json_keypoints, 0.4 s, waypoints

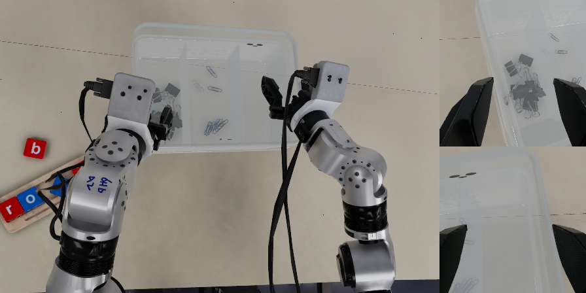R 469 -55 112, 75 13 -65, -1 -98 -21, 71. L 416 171 125, 65 -30 -70, -22 -95 20, 52. Camera 293 208 700, 11 -25 -96, 0 -97 25
{"right": {"points": [379.1, -70.6, 190.4, 469.4, -10.3, 121.9, 468.1, -99.3, 102.5]}, "left": {"points": [338.1, 206.6, 208.2, 408.5, 136.6, 131.9, 424.4, 205.0, 117.5]}}

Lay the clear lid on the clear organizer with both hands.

{"right": {"points": [380.1, -66.1, 197.9, 471.3, -5.2, 131.7, 471.4, -92.5, 112.0]}, "left": {"points": [339.9, 206.4, 216.8, 413.2, 134.7, 145.4, 429.8, 200.6, 130.2]}}
